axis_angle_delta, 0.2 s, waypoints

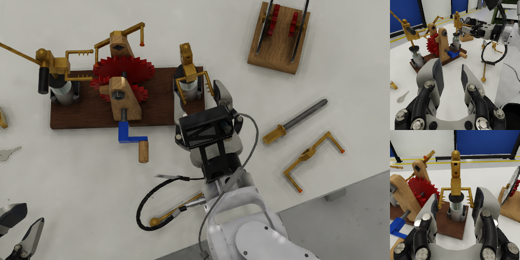R 508 -44 145, 100 1 1, 1 -100 1, 55. L 388 232 169, 58 -82 4, -82 -58 0, 29. Camera 204 50 925, 30 -9 -95, -29 -96 0

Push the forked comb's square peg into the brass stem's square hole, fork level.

right position: 0.2 0.0 0.0; rotation: 0.82 0.57 -0.06 0.2; gripper: 1.5
left position: 0.0 0.0 0.0; gripper: 2.9
